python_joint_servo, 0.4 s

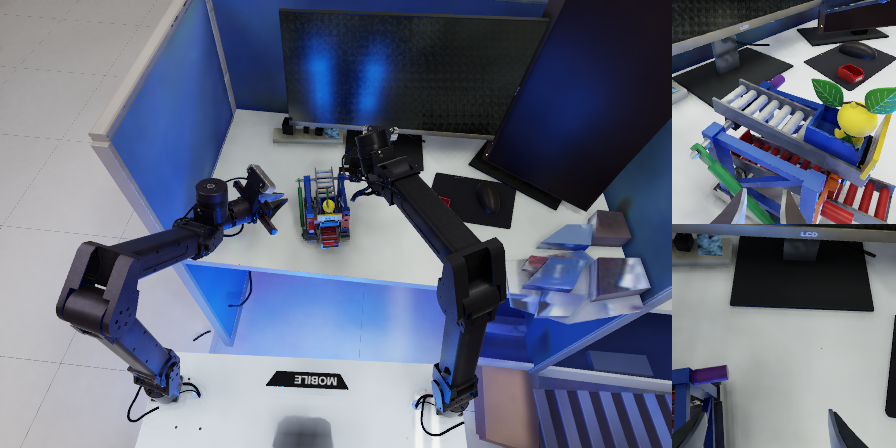R joints 25 105 93 -31 19 17, 484 -133 221, 75 -3 -66, -2 -100 3, 56. L joints -17 91 47 27 34 13, 405 90 187, 61 -74 -28, -78 -63 -3, 16. Camera -171 -44 946, 56 0 -83, 4 -100 3
right.servo_j([0.433, 1.825, 1.626, -0.547, 0.335, 0.302])
right.gripper.move(0.056)
left.servo_j([-0.292, 1.587, 0.820, 0.465, 0.586, 0.223])
left.gripper.move(0.016)

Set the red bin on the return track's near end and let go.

right.servo_j([0.264, 1.702, 1.162, -0.039, 0.335, 0.227])
